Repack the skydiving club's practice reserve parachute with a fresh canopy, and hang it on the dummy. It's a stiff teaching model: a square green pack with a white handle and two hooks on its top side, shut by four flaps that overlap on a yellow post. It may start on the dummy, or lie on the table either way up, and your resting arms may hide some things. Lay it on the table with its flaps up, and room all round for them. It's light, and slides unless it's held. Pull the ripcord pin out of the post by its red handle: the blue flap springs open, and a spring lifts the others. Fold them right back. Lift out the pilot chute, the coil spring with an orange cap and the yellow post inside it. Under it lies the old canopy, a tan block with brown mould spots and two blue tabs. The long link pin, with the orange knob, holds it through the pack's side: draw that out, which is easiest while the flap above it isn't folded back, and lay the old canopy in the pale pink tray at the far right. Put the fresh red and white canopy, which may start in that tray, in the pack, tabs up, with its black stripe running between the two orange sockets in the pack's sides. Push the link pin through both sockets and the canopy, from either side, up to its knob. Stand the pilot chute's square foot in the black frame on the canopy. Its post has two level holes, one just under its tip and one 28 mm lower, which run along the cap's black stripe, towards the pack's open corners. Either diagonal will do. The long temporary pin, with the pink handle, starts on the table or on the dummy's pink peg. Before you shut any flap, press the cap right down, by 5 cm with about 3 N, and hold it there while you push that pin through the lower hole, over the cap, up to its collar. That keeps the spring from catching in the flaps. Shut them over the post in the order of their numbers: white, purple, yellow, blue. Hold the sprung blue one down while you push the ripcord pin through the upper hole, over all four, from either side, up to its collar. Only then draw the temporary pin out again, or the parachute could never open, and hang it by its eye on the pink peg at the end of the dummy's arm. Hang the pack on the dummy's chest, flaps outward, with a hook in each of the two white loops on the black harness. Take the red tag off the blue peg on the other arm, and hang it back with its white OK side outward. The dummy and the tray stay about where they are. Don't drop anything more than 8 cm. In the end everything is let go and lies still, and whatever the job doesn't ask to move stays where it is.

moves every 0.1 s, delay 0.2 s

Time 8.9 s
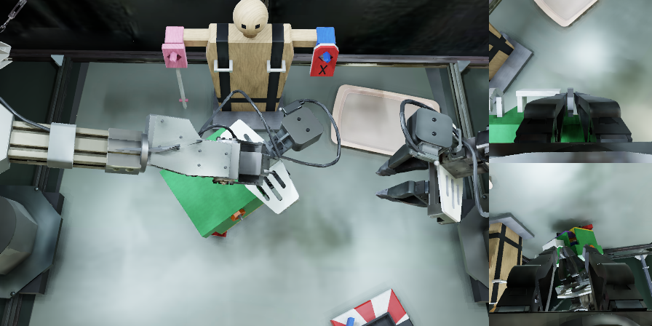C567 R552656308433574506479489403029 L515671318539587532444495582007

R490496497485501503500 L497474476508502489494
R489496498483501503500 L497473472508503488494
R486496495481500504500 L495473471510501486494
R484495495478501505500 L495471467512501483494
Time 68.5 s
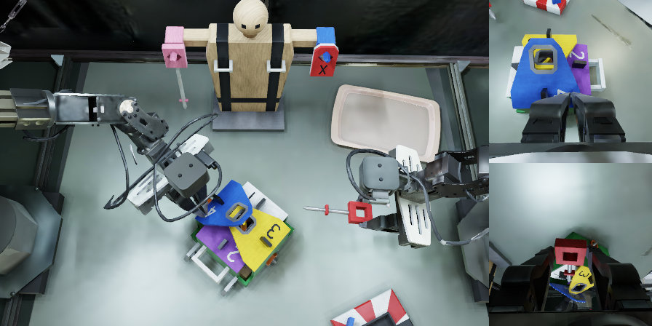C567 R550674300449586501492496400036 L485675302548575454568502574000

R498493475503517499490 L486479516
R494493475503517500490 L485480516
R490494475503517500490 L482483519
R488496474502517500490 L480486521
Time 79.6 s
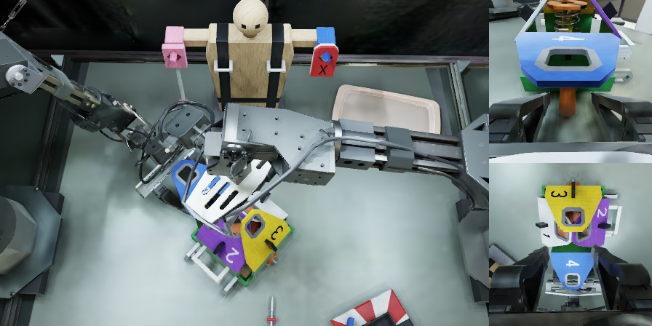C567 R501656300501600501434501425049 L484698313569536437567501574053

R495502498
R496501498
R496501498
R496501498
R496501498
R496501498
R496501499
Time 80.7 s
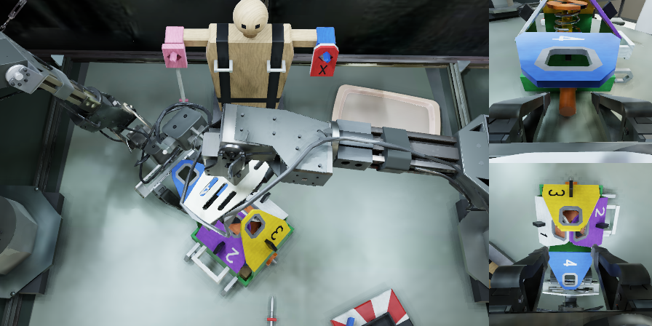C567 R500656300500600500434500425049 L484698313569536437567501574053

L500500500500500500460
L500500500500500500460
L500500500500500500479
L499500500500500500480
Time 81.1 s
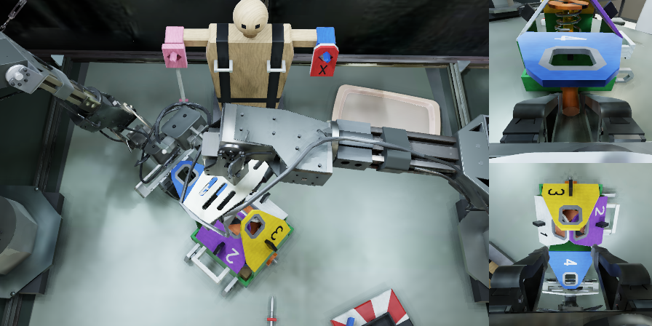C567 R500656300500600500434500424049 L484698313569536437567501574021

L499500499500500500480
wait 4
R500500500500500500460
R500500500500500500460
R500500500500500500465
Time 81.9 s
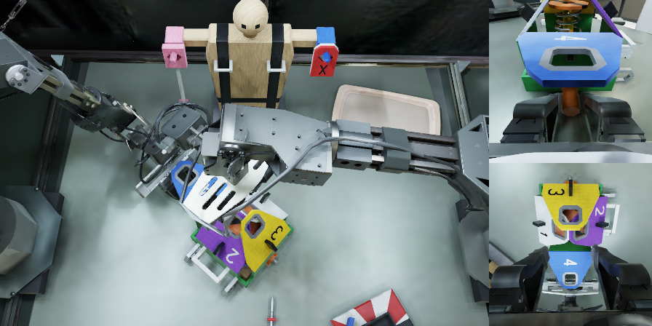C567 R500656300500600500434500424043 L484698313569536437567501574021

R500500500500500500484
hold
hold
hold
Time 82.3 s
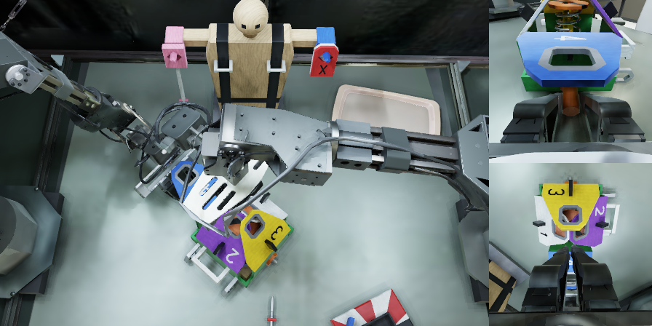C567 R500656300500600500434500424000 L484698313569536437567501574021

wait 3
R500511499
R500522499
R503529497
R506528495
R514517488
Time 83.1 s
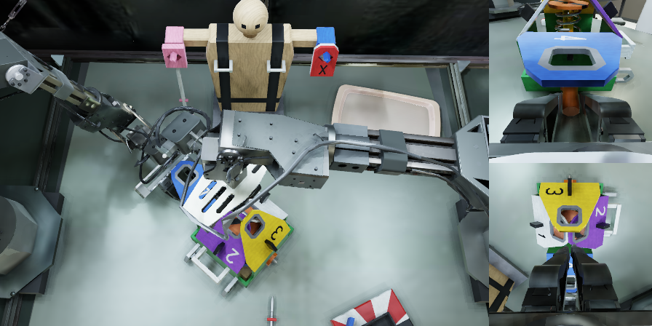C567 R499661300500600500435500424000 L484698313569535437567501574021

R520505482
R524506476
R526511474
R525512472
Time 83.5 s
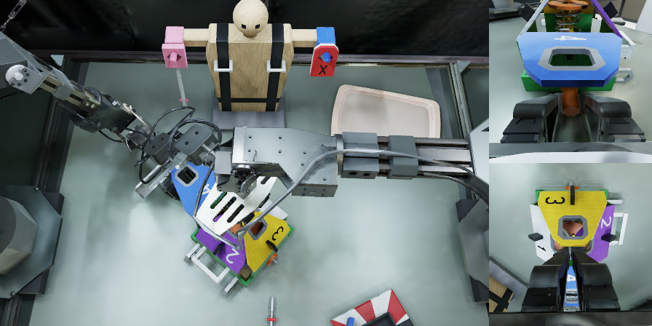C567 R503666298499600500434500425000 L484698313569536437567501574021

R524511471
R524505476501499503500
R523502479503499505500
R517495485508499510500
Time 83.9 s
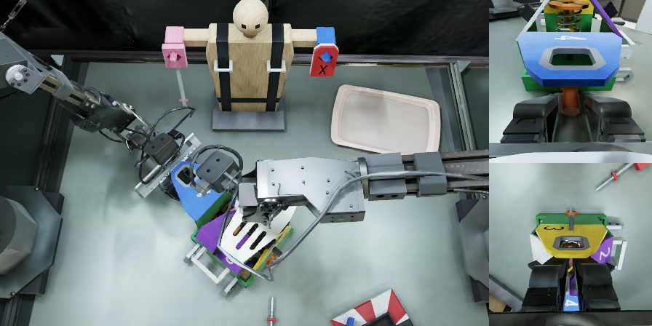C567 R511671290501600500435500424000 L484698313569536437567501574021

R511490489512499514500
R507487492514499517500
R506487494515499518500
R506487496515499518500
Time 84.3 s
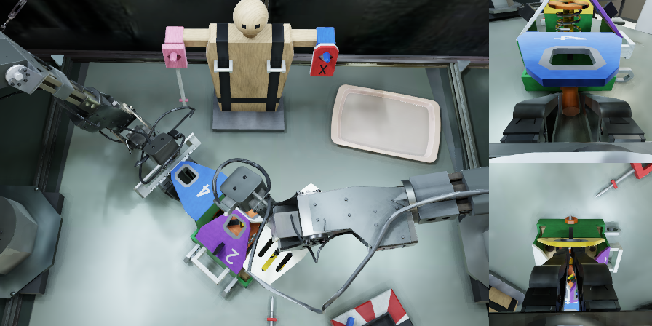C567 R515669286488599510434500425000 L484698313569536437567501574021

R506488496516499517500
R505489496516498517500
R505491496516498517500
R502494498516498518500
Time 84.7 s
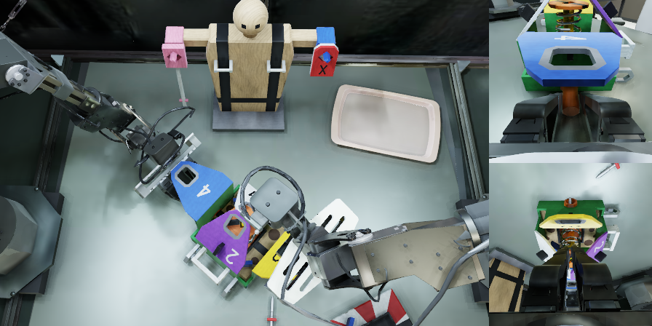C567 R517665285468591528433500426000 L484698313569536437567501574021

R501497500516498517500
R499502501516497517500
R497504503517497517500
R496507504517497516500
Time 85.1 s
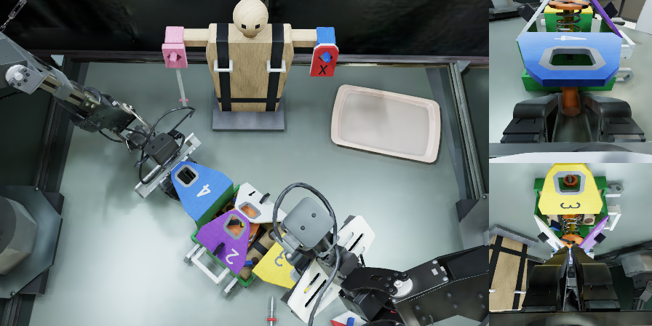C567 R517662285451575544432499426000 L484698313569536437567501574021

R495511504518497515500
R493516506516497513500
R493517507514498510500
R494515506511498507500
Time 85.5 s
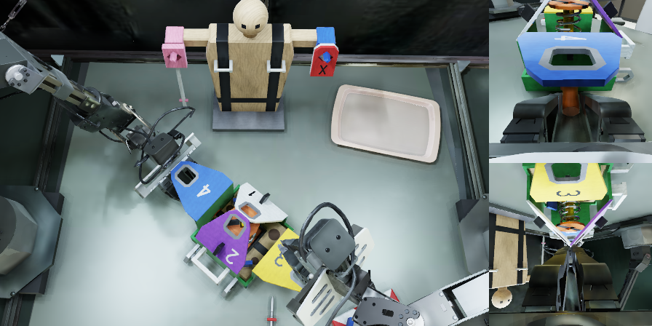C567 R514663286436554555433497426000 L484698313569536437567501574021

R496514506507498503500
R496512505504498500500
R497512506503499499500
R498512508
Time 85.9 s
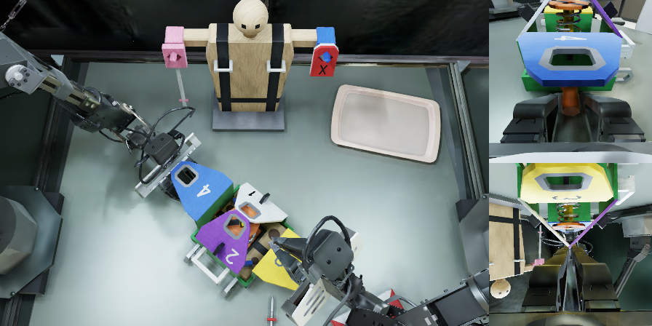C567 R511666288431542559434498425000 L484698313569536437567501574021

R497512507
R497511507
R497510506
R498506505
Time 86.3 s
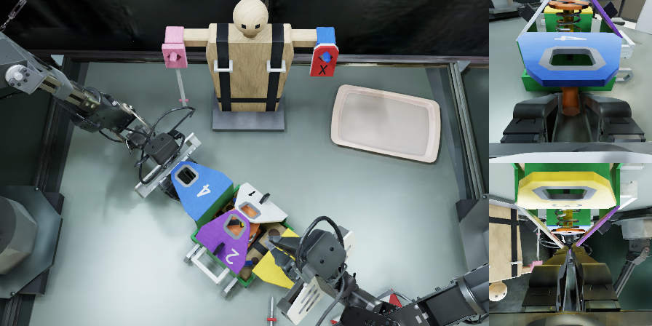C567 R510669290431542559435499424000 L484698313569536437567501574021

R499504503
R500503502
R500503501
R500502501
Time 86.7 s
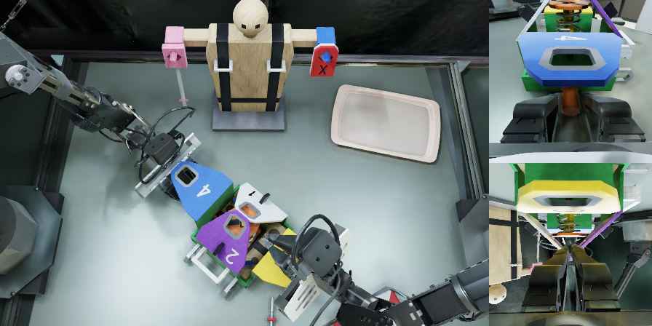C567 R509670291431542559435500424000 L484698313569536437567501574021

R501503502
R500503502
R500502502
R501503502
R501503502
R501503501
R501503502
R501503502
R501503502
R501503502
R501503502
R501503502
R501502502
R501502502
R501502502
R501502501
R501502502
R501502502
hold
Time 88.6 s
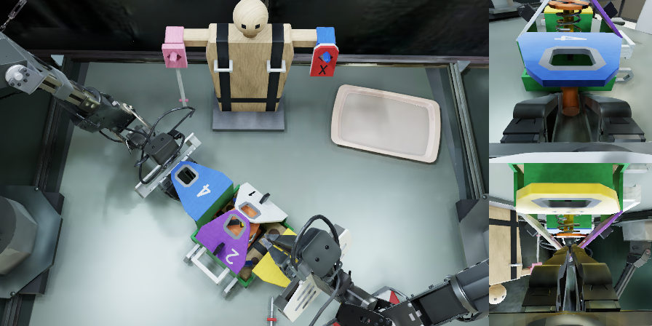C567 R509670291431542559435500424000 L484698313569536437567501574021

hold
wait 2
R496503504
R490505508
R486505511
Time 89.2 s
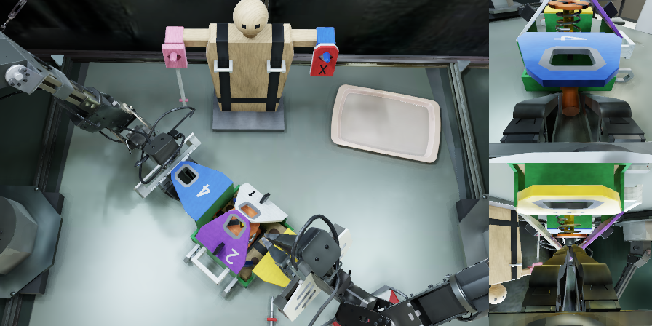C567 R509671291431541559435500424000 L484698313569536437567501574021

R483502511
R482501510
R482499509
R483495505
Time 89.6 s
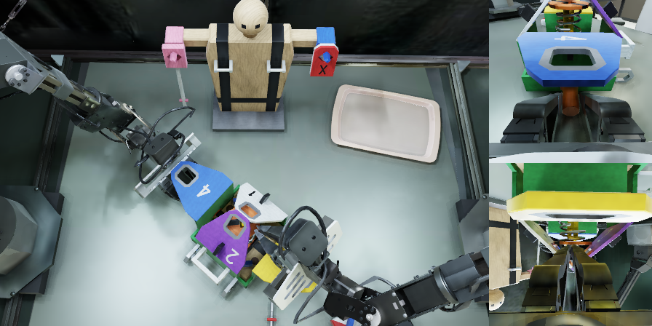C567 R505673295432542560434502424000 L484698313569536437567501574021

R485490503
R485486496
R484484491
R481487485
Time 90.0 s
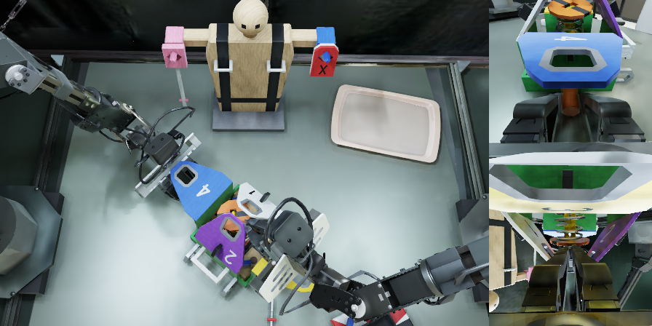C567 R501672297432542560434501424000 L484698313569536437567501574021

R479489480
R478493475
R478499471
R480503472
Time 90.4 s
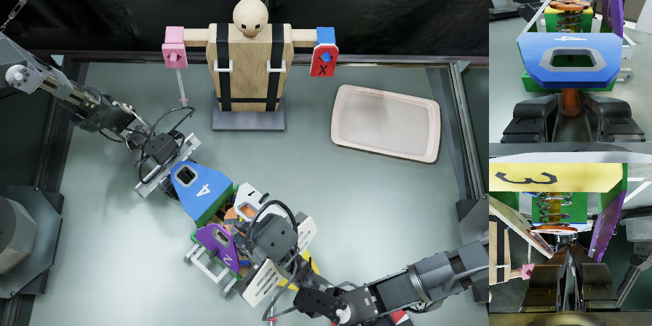C567 R495669295433542561433501426000 L484698313569536437567501574021

R481506473
R497502491
R512497509
R516493515
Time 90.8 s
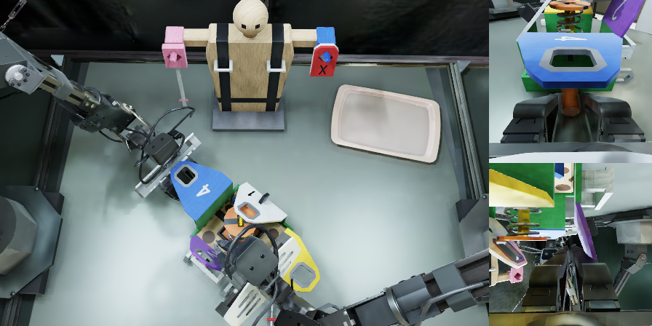C567 R490673288433542561433501425000 L484698313569536437567501574021

R518487523
R521487527
R521487526
R520489525
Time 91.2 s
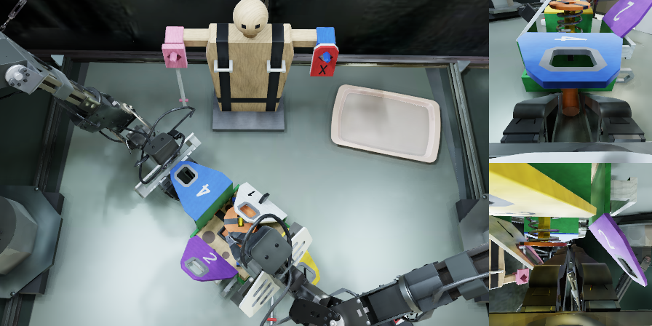C567 R495673293432542560435502424000 L484698313569536437567501574021

R518489523
R517487521
R517491521
R518495522
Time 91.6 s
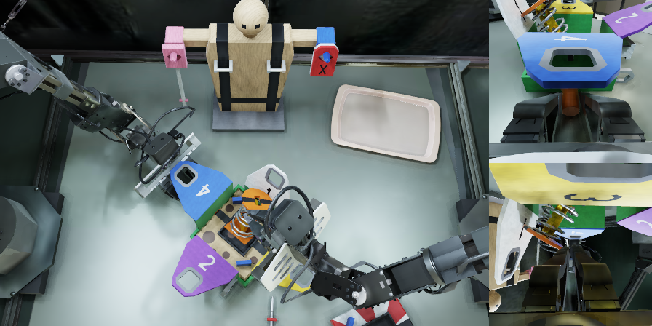C567 R503671302432542560435502424000 L484698313569536437567501574021

R518501522
R517504521
R520499513
R523491505
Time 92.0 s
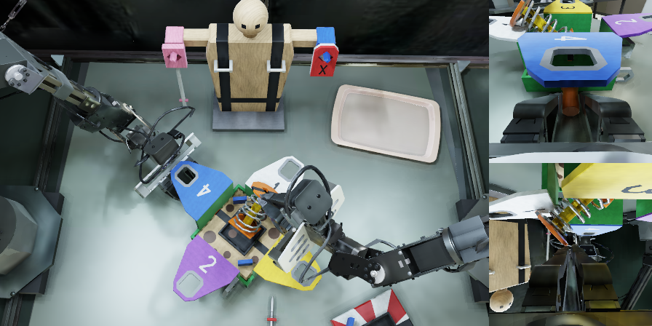C567 R508670308430541559436500423000 L484698313569535437567501574021

R523477491499503499500 L499503499
R520466478 L500502499
R511473476
R505486483
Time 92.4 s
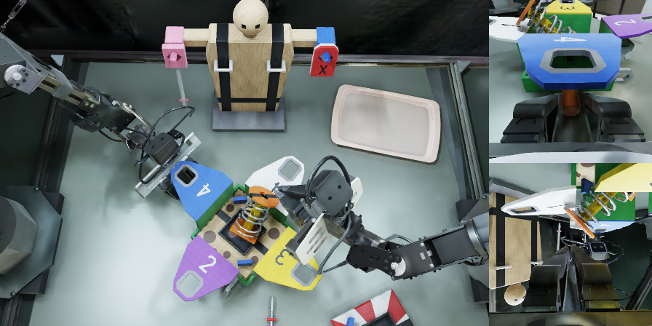C567 R515666309432542561434501425000 L484698313569536437567500574021

R500494494
R498494497
R498496497
R498495497
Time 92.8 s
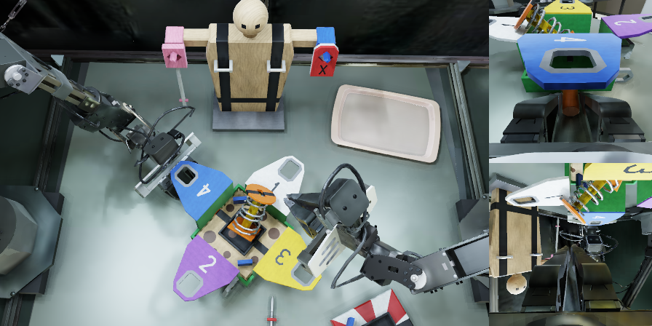C567 R518662305432542560434500425000 L484698313569536437567500574021

R498494496
R498495497
R498495497
R498494496
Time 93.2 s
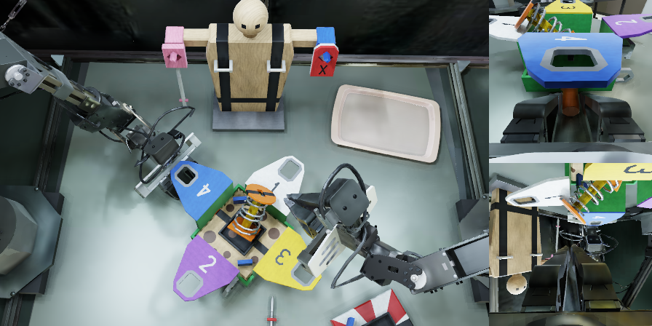C567 R518662305432542560434500425000 L484698313569536437567501574021

R498495497
R498495497
R498495497
R498494496
R498495497
R498496497
R498496497
R498496497
R498496497
R498497497
R498497496
R499498497
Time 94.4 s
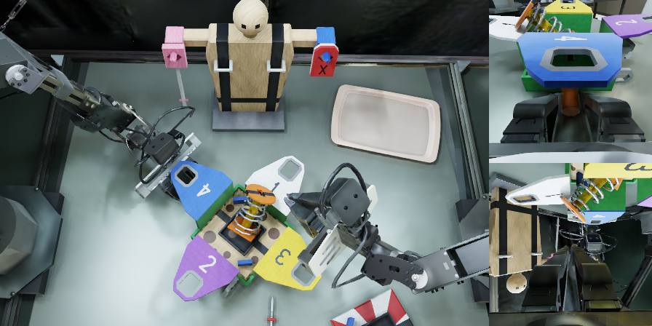C567 R518661305432542560434500425000 L484698313569535437567501574021

R499499497
R499499497
R499499497
R498501500494503497500
R497502504488507493500
R496503507484511492500
R496503511482513493500
